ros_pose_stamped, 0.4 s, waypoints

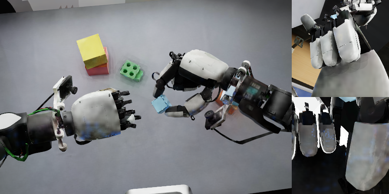R 349 -38 226, -41 91 -9, -91 -42 1, 28, tips 40 100 68, 43 46 74, 26 76 4, 40 74 -8, 53 73 -26. L 340 67 177, -26 -39 -88, 8 -92 38, 46, tips 35 -109 72, 36 -38 75, 20 -73 12, 33 -72 -2, 47 -71 -15. Camera 162 22 974, 26 -3 -96, -11 -99 0
right_pose: {position: {x: 0.3492, y: -0.0380, z: 0.2262}, orientation: {x: -0.620, y: 0.401, z: 0.569, w: 0.362}}
right_gripper: {position: 0.0279}
right_thumb: {thumb_x: 0.0398, thumb_y: 0.1004, thumb_z: 0.0684}
right_index: {index_x: 0.0428, index_y: 0.0461, index_z: 0.0742}
right_middle: {middle_x: 0.0261, middle_y: 0.0758, middle_z: 0.0042}
right_ring: {ring_x: 0.0397, ring_y: 0.0736, ring_z: -0.0082}
right_little: {little_x: 0.0530, little_y: 0.0732, little_z: -0.0260}
left_pose: {position: {x: 0.3396, y: 0.0667, z: 0.1772}, orientation: {x: 0.970, y: 0.012, z: -0.138, w: 0.199}}
left_gripper: {position: 0.0455}
left_thumb: {thumb_x: 0.0355, thumb_y: -0.1093, thumb_z: 0.0724}
left_index: {index_x: 0.0355, index_y: -0.0382, index_z: 0.0749}
left_middle: {middle_x: 0.0199, middle_y: -0.0726, middle_z: 0.0118}
left_ring: {ring_x: 0.0333, ring_y: -0.0717, ring_z: -0.0020}
left_little: {little_x: 0.0473, little_y: -0.0712, little_z: -0.0155}

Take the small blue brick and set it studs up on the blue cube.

right_pose: {position: {x: 0.3748, y: -0.1389, z: 0.2431}, orientation: {x: -0.561, y: 0.386, z: 0.602, w: 0.417}}
right_gripper: {position: 0.0068}
right_thumb: {thumb_x: 0.0398, thumb_y: 0.1005, thumb_z: 0.0684}
left_pose: {position: {x: 0.3708, y: 0.0685, z: 0.1361}, orientation: {x: 0.978, y: -0.116, z: -0.132, w: 0.109}}
left_gripper: {position: 0.0545}
left_thumb: {thumb_x: 0.0352, thumb_y: -0.1113, thumb_z: 0.0726}
left_index: {index_x: 0.0353, index_y: -0.0364, index_z: 0.0753}
